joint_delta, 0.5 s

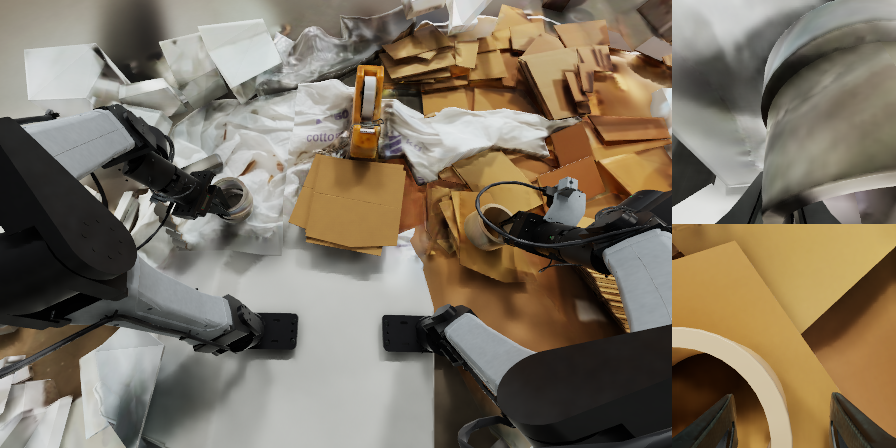R joints -52 76 42 -37 -20 -30, 212 -368 78, 46 -4 -88, -29 -95 -11, 46. L joints 28 106 69 -68 17 -49, 254 270 54, -8 -37 -93, 98 -19 -1, 13. Camera 54 6 561, 32 1 -95, 2 -100 -1

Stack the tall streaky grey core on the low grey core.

R502499496502505502499 L500495501499486491487
